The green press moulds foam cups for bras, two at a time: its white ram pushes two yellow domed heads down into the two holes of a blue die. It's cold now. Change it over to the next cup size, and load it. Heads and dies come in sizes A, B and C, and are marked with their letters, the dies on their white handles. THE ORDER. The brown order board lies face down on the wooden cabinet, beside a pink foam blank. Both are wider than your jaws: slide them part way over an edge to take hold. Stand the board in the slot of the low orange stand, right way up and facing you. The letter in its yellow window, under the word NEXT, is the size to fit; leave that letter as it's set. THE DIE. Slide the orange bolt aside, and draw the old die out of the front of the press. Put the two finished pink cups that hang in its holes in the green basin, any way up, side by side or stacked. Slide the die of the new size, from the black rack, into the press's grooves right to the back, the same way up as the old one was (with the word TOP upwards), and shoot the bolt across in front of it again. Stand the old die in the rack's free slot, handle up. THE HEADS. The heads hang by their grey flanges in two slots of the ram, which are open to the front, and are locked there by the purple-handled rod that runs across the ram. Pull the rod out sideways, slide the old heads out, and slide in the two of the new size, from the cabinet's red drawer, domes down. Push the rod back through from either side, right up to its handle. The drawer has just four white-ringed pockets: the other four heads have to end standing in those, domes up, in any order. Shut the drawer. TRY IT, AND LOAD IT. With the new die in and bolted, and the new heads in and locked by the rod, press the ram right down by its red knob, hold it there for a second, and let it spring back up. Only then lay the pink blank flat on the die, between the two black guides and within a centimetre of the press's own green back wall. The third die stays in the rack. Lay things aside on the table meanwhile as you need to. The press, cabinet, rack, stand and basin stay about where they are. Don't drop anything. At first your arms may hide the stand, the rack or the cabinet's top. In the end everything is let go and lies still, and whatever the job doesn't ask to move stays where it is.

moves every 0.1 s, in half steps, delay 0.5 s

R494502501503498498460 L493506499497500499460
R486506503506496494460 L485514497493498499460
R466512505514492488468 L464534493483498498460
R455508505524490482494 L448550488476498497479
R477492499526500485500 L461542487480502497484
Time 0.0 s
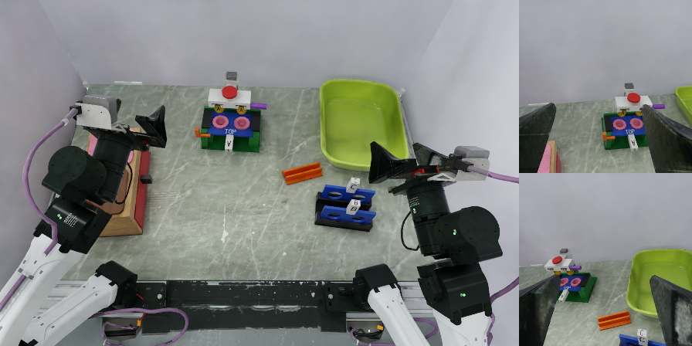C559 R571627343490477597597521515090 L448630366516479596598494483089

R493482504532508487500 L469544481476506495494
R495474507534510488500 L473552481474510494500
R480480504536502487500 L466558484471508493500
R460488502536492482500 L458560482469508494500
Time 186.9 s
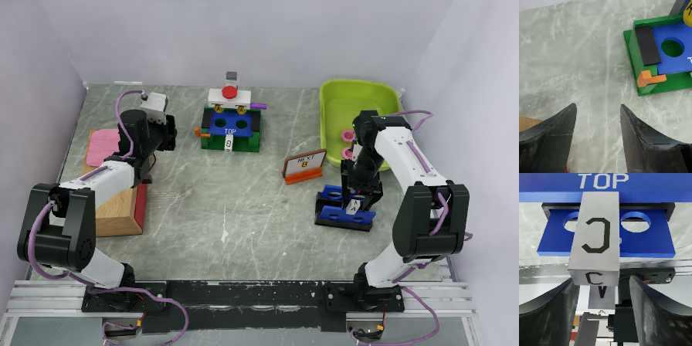C559 R572706350497600491599502486050 L443701405519539590598502479045

R495392471545506495500 L504510436463548532500
R480414488542514502500 L503510435461548533500
R468436504536520507500 L503512435461548533500
R455458527533530518500 L503520435458546532500
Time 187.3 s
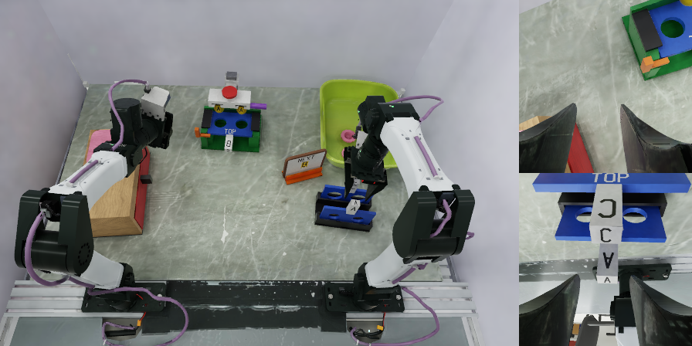C559 R572696353496600498599504487050 L441697403524549584593513466045

R443470545532534528500 L501532431456546531500
R434472557536538535500 L501534428454546532500
R427474561536538540500 L503528427454546532500
R421478560535538542508 L503522427456546531500
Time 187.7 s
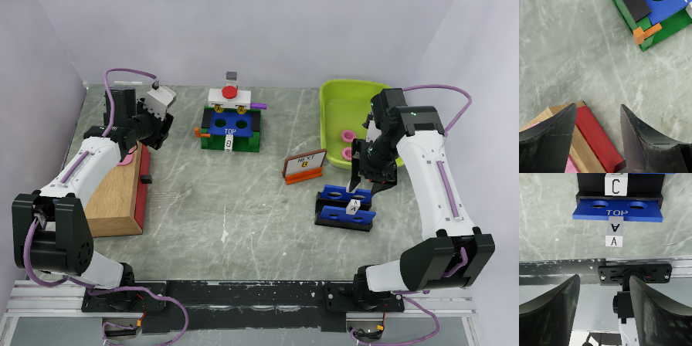C559 R570681350495598518599508487050 L440693399529563572582522447045

R420476562536540544508 L500520427456546531500
R421474564536540544506 L498520426455546534500
R421470569537540546500 L493518426453544535500
R422464570540540547500 L493516426454544537500
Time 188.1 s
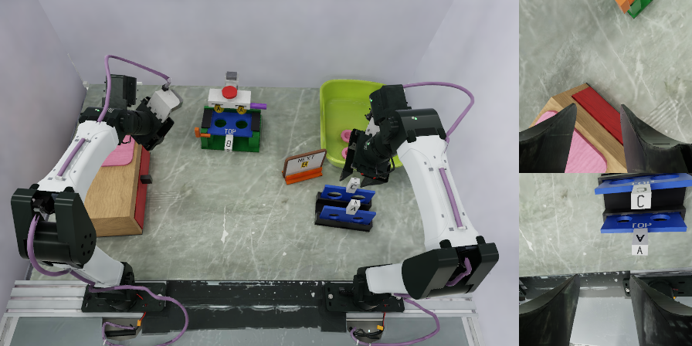C559 R564679356488594531595520475050 L439693394529577557567526430045

R422462573541542548500 L490516423454544537500
R422458573541542548500 L489514422454542537500
R425454576542542550500 L485512424454542537500
R430450580543544549500 L483518427459538537500
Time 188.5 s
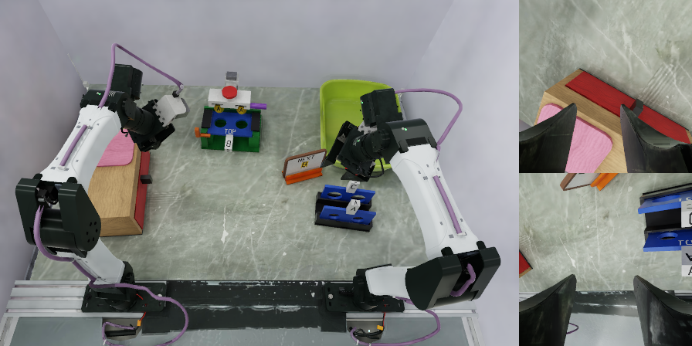C559 R554679363478587544585539464058 L438692389526588540548524416045

R434446580543546549500 L481524433460534536500
R435442582545548548500 L479542441465526536500
R437438581546548550500 L477556451470518533500
R440438581544548551500 L475572459474510531500
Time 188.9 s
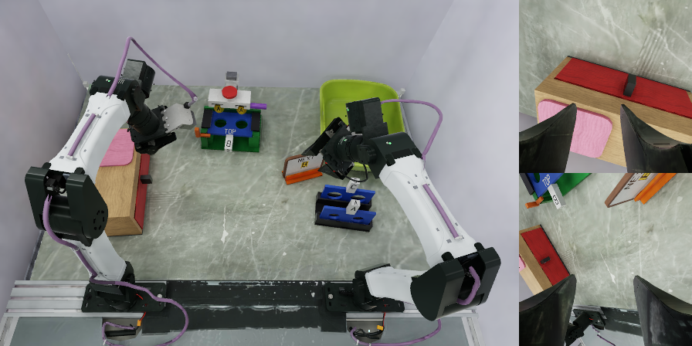C559 R542680370470576557569559458058 L438691384517596522528517405045

R441444583543548552500 L474584462477506529500
R443444582543548552500 L479576475482504526500
R445442578543548554500 L486564483487504521500
R453444576543546552500 L491542484490502515500
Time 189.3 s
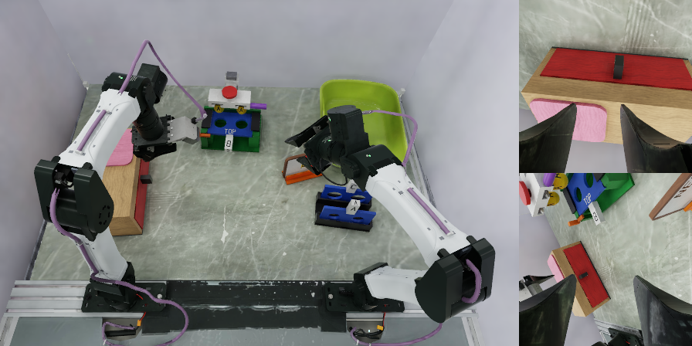C559 R532680378468562571551575457058 L437693379504599510512510401045

R461446574540544551500 L495528482490502510500
R474462574535538542500 L496522477488500507500
R486478570529530536500 L497520474487500505500
R496490566524522528500 L498520471487500505500
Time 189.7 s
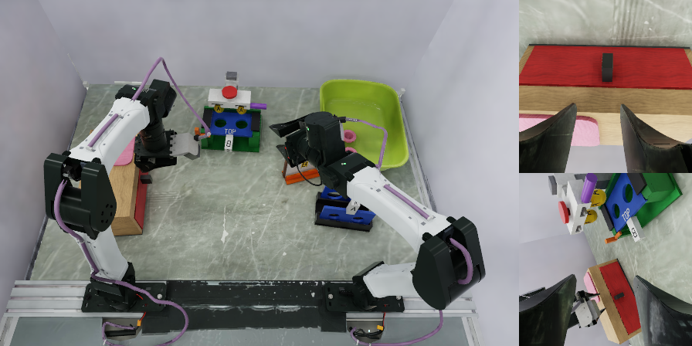C559 R521680387471547583530587461058 L433703376492600504508504400045

R501492559522516522500 L498520471485500506500
R507484549520514519500 L499520469485500506500
R507476542519512517500 L499518469484500504500
R504466537519510517500 L499518469484500504500
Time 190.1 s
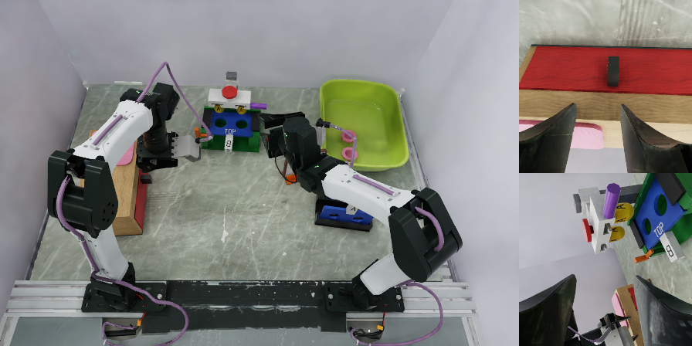C559 R513683399479533592510594469058 L433705378489599506507506400045

R502464533519508517500 L499520469484500504500
R500462530516506516500 L499520469484500504500
R499456528516506516500 L499520469484500504500
R496448523516504516500 L499520469484500504500
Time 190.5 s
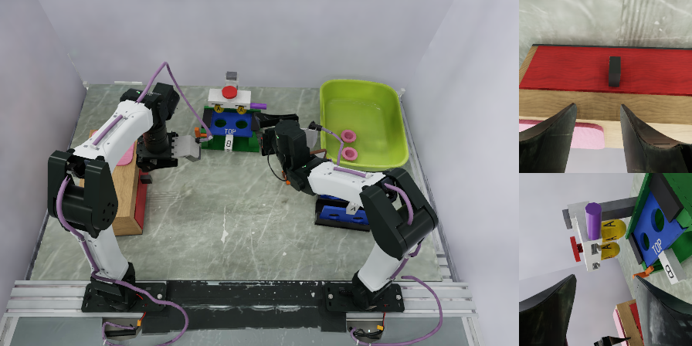C559 R511691405481531593507595470058 L433705378489599506507507400045

R494446522518504515500 L499520469484500504500
R494448522518504515500 L498518471486500503500
R495452524517504514500 L498512476489500504500
R495454524515504515500 L497504483492500502500
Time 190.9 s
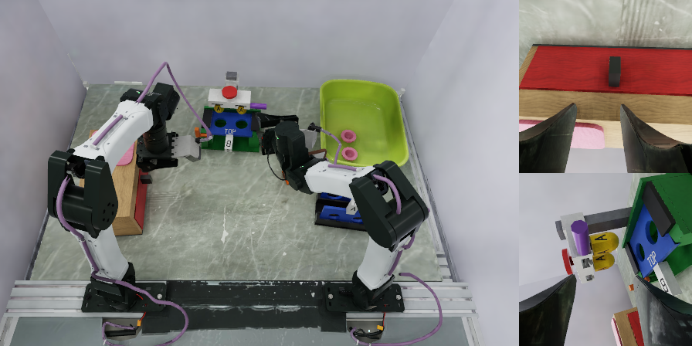C559 R512696409482530594506595470058 L433705378489599506507507400045

R495448519515504515500 L498500488
R494442515515504515500 L498500488
R495440512517504514500 L498500488
R495440512517504514500 L498500488
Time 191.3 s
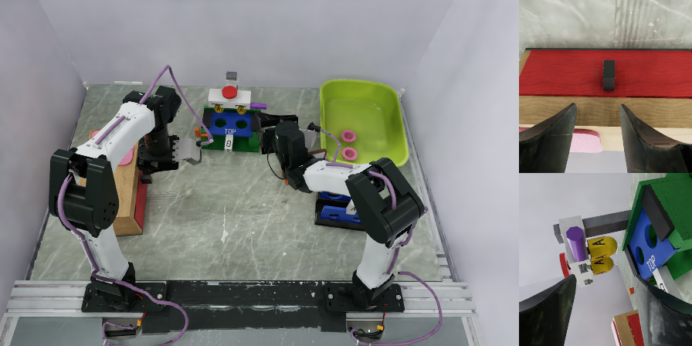C559 R512697410482529594505596471058 L433707377488599503507504400045

R495440512515504515500 L498500488
R497442511514504513500 L498500488
R497444511514504513500 L498500488
R497444511514504513500 L499500489
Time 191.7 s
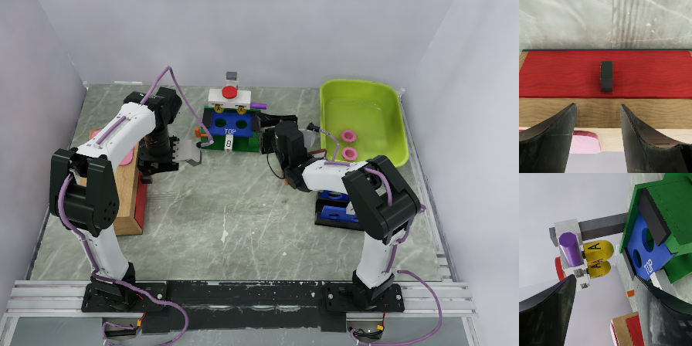C559 R512698411482530594505596471058 L433707376488599502506503400045

R497444511514504513500 L498500492
R497444511514504513500 L500500496
R497444511514504513500
R499448510513504511500
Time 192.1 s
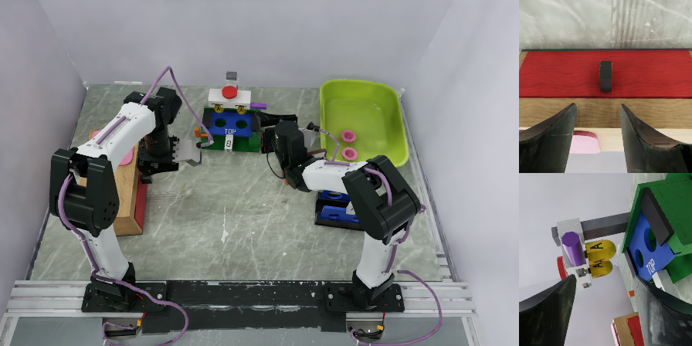C559 R512697411482529594504596471058 L433707376488599502506502400045

R499458507509504509500
R502472503506504506500
R503480501505504504500
R504482500504504503500
